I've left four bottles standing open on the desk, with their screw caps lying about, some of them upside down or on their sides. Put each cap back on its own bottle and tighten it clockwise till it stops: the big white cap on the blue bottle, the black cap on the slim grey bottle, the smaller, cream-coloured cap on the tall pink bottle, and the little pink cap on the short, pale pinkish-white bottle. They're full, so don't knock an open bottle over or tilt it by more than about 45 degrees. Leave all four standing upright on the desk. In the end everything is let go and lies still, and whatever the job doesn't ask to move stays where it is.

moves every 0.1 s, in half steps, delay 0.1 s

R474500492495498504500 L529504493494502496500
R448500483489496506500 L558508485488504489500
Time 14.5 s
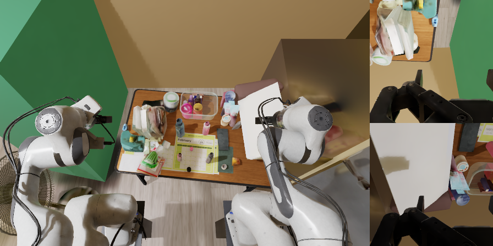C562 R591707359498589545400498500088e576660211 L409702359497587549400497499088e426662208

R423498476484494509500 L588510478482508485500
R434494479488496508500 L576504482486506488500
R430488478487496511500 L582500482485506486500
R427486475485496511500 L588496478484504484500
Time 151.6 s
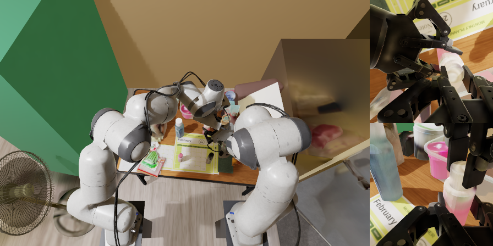C562 R532782392442539572578500563038e562644310 L533771391500600501413500549026e450655320

L497506499499598503490
L497506499497568503490
L496506499497538503490
L496506499497518503490
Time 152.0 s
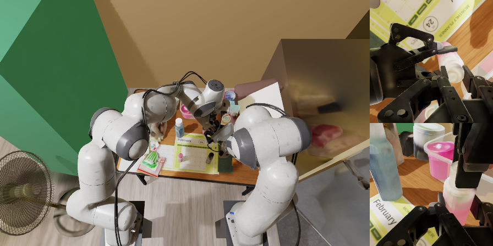C562 R532782392442539572578500563038e562644310 L533771391500600501442500582026e448655322

L496506499499508503490
L496506499
L496506499
L496506499
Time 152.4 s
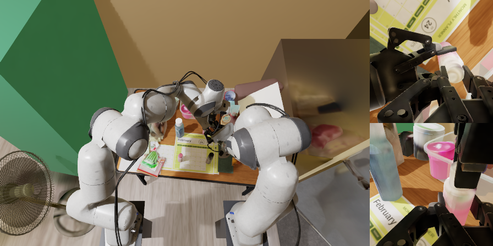C562 R532782392442539572578500563038e562644310 L533771391500600501445499584026e448655322

L496506499
L496506499
L496506499
L496506499
L496506499
L496506499
L496506499499524503490
L496506499499548503490
L496506499497564503490
L496506499497572503490
L496506499497580503490
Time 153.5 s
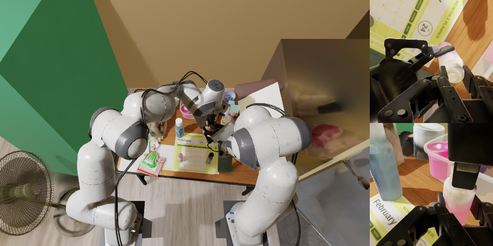C562 R532782392442539572578500563038e562644310 L533771391500600501464499593027e448656322

L494506500499584503490
L496506499499562503490
L494506500499538503490
L494506500499520503490
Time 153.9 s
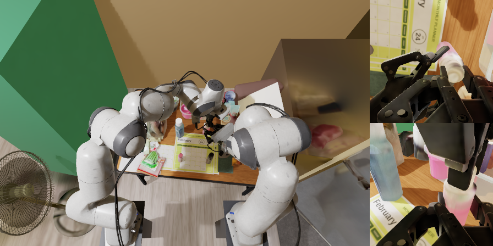C562 R532782392442539572578500563038e562644310 L533771391501600500499500600027e446656323

L494506500499512503490
L494506500499508503490
L494506500499506504490
L494506500499504504490
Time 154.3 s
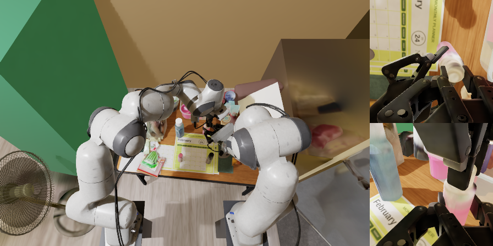C562 R532782392442539572578500563038e562644310 L533771391501600500502500600026e446656324

L494506500
L494506500
L494506500
L494506502
L494506502
L494506502
L494506502499504503524
L494506502499504503524
L492506502499504503524
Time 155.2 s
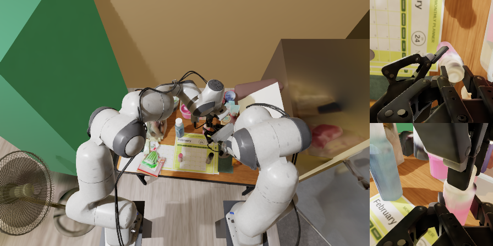C562 R532782392442539572578500563038e562644310 L533771390501600500502500600030e446656324

L497500503499502503516
R502508499 L501490504501500502508
R502512499 L504482505
R503512501 L506482504
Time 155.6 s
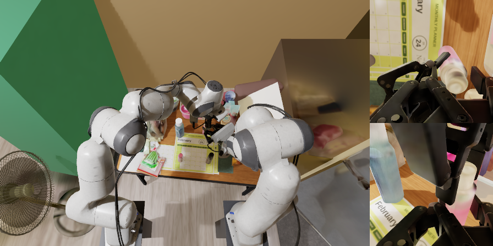C562 R532781392442538572578500563038e563643308 L532774391500600499504501600050e446657325

R501512502 L504486501
R501512504 L503490497
R501512504 L501494496
R501510504 L497496497
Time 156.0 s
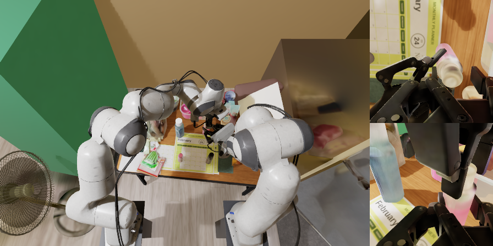C562 R532781391442539572578500563038e563643309 L533772391500600499504501600051e446657325

R499508504 L496498499
R500504506500500500535 L496470499
R498502507500500500535 L496442499
R497500505500500500535 L497436497
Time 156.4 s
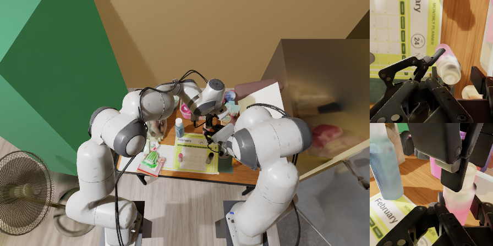C562 R532782392442539571578500563045e562644309 L532770391499600500504500600051e446656323

R499500503500500500526 L491422492
R499502498498500501517 L485416486
R501504497498500501507 L482420485
R509492489 L472418484496500495500
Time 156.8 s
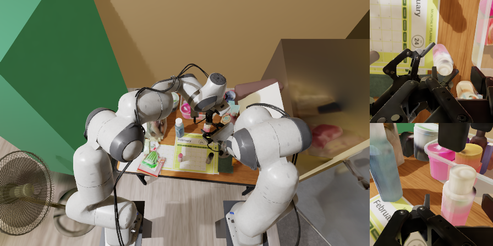C562 R532782392442539572578500563072e562644309 L531758392497600502503498600051e445651318

R515478481 L463418483496502495500
R521466472 L458420480494502496500
R528450468 L453420477
R531438465 L452420475
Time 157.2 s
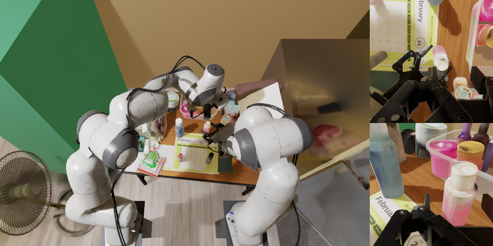C562 R532782391442540570577499564072e563643308 L527746392498600502503499600051e443647312

R533430464 L452422475
R529412466501504504500 L465450478
R525404467502504506500 L477476480
R520400470502504506500 L488500483
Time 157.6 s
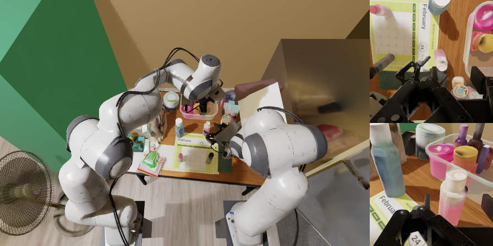C562 R536776388442541570577499564072e569639301 L521733390498600502503499600051e440642305

R515420474502504506500 L494514483
R513430475502504506500 L498516486494500496500
R513440475502502506500 L498514488496500495500
R511448475500502506500 L500510494
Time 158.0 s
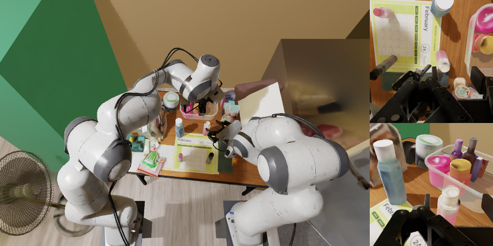C562 R537766386443541571577498563072e576635289 L520734388498600500503500600051e440641303

R512452479500502506500 L502506499
R510456480500502506500
R508458480502502506500 L503498501
R508462480502502506500 L503498501
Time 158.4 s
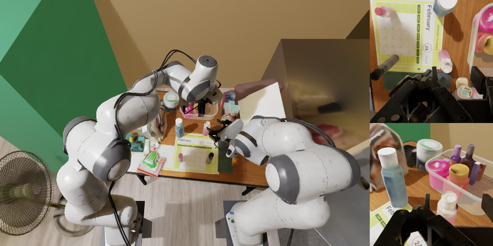C562 R538762386443541571577498564072e580634283 L520735388499600499503501600051e439641303

R507464481500502506500
R507466481
R505472484
R505478484
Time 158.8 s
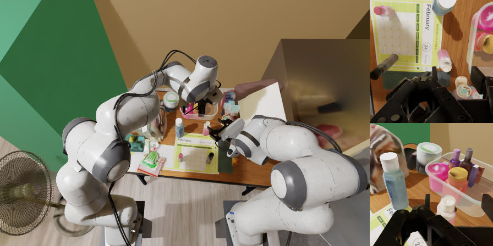C562 R538758385443540571577498563072e582633279 L520734388500600500503500600051e439641303

R503484484
R504486486
R504488486
R504488486
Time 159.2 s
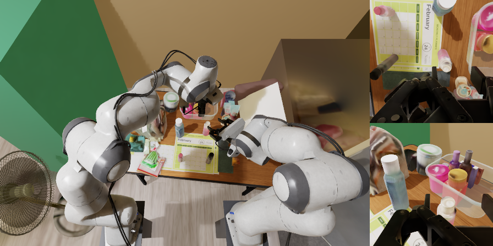C562 R538758385442540571577499563072e583633277 L520734388500600500503500600051e439641303

R505488488
R503490491
R503492495
hold
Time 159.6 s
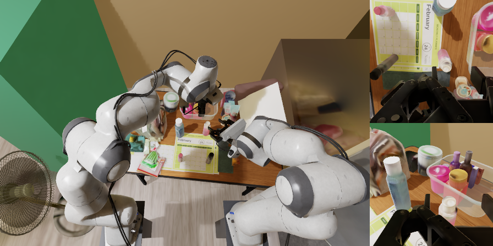C562 R539756383442539571578500563072e584633276 L520734388500600500503500600051e439641303

hold
R501504502
R501506504
R501506502
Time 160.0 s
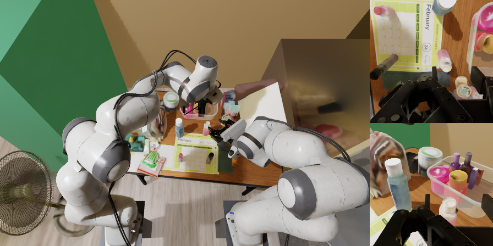C562 R539756383442539572578501563072e585633274 L520734388500600500503500600051e439641303

R499506503
R499504503
R499504503
R499504503
R499504503
R499504503
R499504503
R499502503
R497500505
R497498505
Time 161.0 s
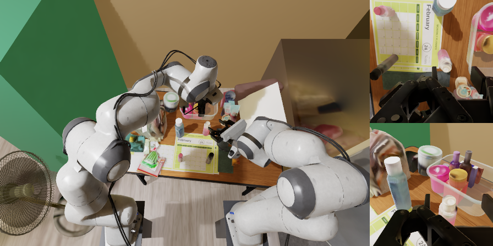C562 R539756383442539571578501563072e584633275 L520734388500600500503500600051e439641303

R497498505
hold
hold
hold
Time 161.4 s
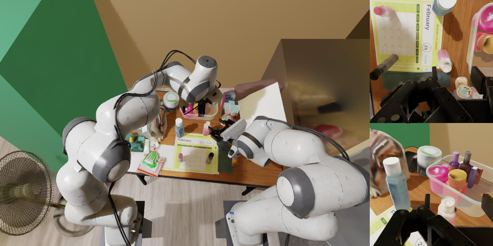C562 R539756383442539572578500563072e584633275 L520735388500600500503500600051e439641303

hold
hold
hold
hold
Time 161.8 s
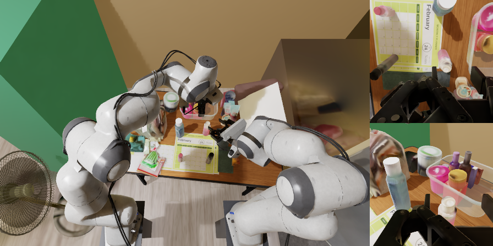C562 R539756383442539571578500563072e584633275 L520735388500600500503500600051e439641303

done
